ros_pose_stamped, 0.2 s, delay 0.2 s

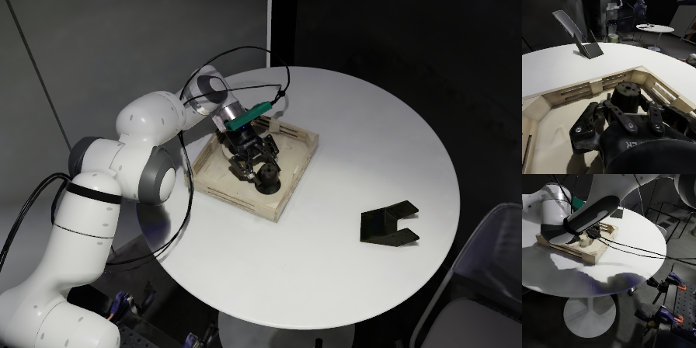R 655 -76 38, -30 -81 -50, -94 34 1, 61. Camera -121 -517 1220, 52 31 -80, 52 -86 0
pose: {position: {x: 0.6552, y: -0.0764, z: 0.0379}, orientation: {x: 0.501, y: -0.706, z: 0.283, w: 0.412}}
gripper: {position: 0.0609}

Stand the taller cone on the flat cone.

pose: {position: {x: 0.6557, y: -0.0776, z: 0.0367}, orientation: {x: 0.500, y: -0.708, z: 0.284, w: 0.410}}
gripper: {position: 0.0840}
